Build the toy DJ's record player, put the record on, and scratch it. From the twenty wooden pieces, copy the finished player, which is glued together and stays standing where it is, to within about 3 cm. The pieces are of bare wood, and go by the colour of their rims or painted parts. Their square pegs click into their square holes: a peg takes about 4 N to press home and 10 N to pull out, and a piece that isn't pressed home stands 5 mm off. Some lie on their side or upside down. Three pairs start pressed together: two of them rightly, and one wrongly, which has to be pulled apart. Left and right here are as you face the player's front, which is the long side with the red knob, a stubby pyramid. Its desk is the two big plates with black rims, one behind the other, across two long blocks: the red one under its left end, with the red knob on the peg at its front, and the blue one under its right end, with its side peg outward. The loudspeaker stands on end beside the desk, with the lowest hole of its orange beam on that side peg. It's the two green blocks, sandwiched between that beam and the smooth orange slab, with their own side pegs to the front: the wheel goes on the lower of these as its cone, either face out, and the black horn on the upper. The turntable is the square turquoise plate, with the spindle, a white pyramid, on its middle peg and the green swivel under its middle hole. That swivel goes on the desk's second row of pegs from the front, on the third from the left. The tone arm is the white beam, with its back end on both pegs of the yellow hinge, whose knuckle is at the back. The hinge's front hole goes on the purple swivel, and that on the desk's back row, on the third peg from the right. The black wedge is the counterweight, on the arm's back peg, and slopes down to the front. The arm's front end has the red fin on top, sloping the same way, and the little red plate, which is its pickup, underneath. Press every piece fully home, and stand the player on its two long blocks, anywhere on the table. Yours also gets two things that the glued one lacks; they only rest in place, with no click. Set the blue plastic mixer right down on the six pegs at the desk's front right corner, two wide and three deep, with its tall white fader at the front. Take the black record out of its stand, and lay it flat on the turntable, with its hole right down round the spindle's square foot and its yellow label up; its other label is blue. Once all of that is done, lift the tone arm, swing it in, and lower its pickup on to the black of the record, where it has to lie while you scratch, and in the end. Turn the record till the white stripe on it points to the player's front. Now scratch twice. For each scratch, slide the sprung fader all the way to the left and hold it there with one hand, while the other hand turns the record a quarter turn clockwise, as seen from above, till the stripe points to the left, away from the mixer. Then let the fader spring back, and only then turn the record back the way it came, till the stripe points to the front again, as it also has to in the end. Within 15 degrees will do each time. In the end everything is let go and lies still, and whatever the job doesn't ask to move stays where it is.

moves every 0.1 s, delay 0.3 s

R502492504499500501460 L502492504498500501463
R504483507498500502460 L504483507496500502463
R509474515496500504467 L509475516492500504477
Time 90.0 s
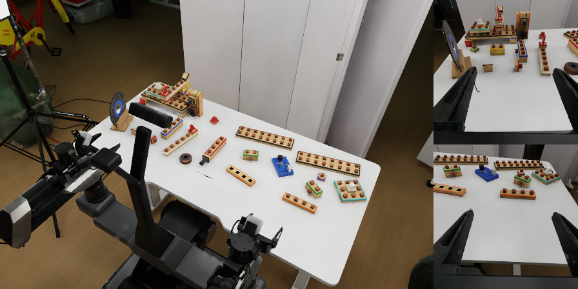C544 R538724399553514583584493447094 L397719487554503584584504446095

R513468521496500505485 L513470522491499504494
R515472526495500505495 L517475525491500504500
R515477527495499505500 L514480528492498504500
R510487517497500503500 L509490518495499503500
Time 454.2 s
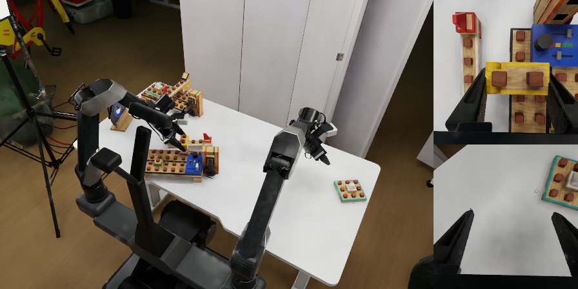C544 R603733477561576522532502405093 L468737499565576496495500400063

R526507474499509500500
R521507477499507501500
R519507479500506500500
R516508483500505500500
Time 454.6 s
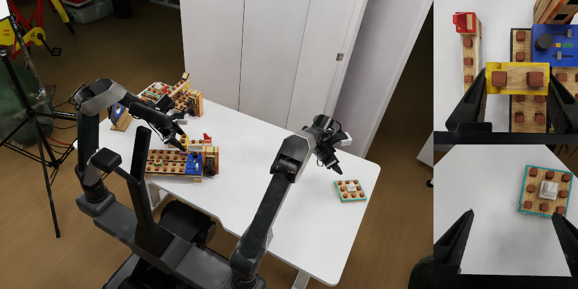C544 R614735467563576514520501402093 L468737499565576496495500400063

R513507484499505501500
R511505487499504500500
R509505489499503500500
R507506491499503500500
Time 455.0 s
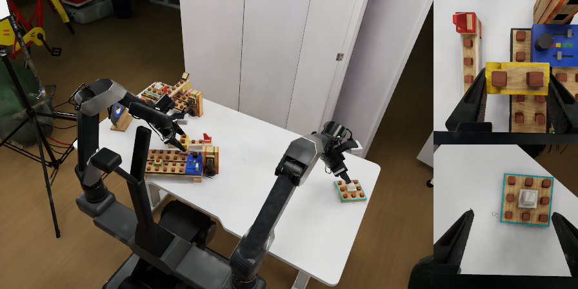C544 R620737460564577510513502401093 L468737499565576496495500400063

R507507491
R505508493500502501500
R504509493
R503508496
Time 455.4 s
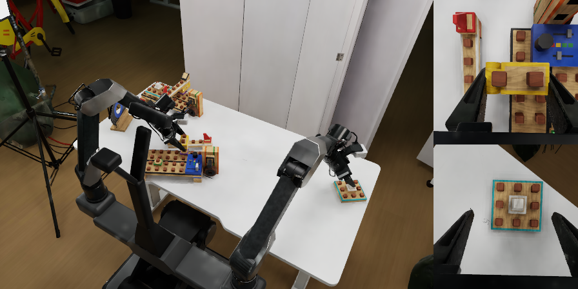C544 R623738457565576507509501400093 L468737499565576496495500400063

R501510497
R501510499
R500511499
R500508499
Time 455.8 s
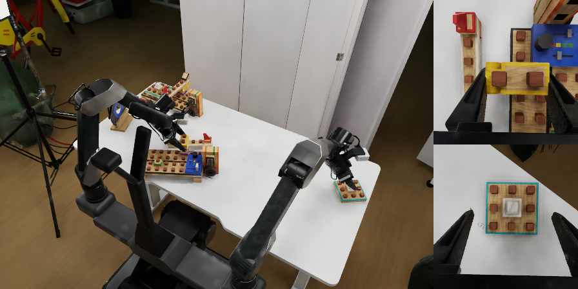C544 R624740455565576506508502400093 L468737499565576496495500400063

R500506498
R500503499
R500503499
R500502499
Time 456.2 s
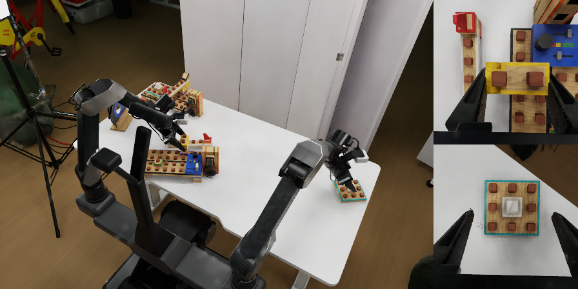C544 R624742455564576506508502400093 L468737499565576496495500400063

R500502499
R500502499
R501502499
hold
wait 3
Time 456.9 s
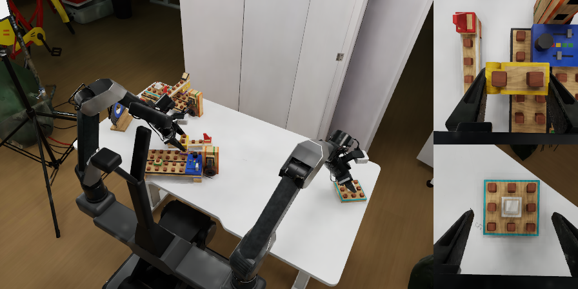C544 R624743455564577506508501400093 L468737499565576496495500400063

L500502502
L499504503
L499505503500500501490
L499505502
L500504501
